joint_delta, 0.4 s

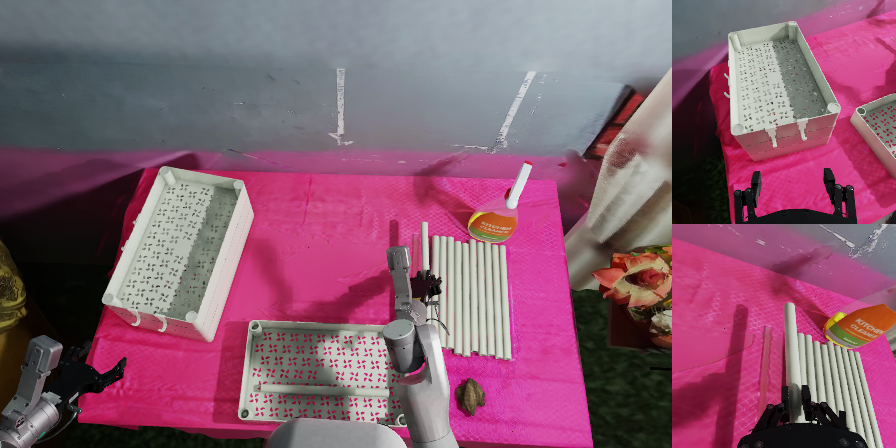R joints 3 -3 -21 -111 -12 68 -21, 495 -172 98, 79 -25 -56, 0 -91 41, 14. L joints 81 34 -85 -126 -56 30 -49, 251 449 226, 76 -25 -59, -33 -94 -3, 70. Camera 62 1 1177, 46 3 -89, 5 -100 0

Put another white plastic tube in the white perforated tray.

R431570499386337499831486
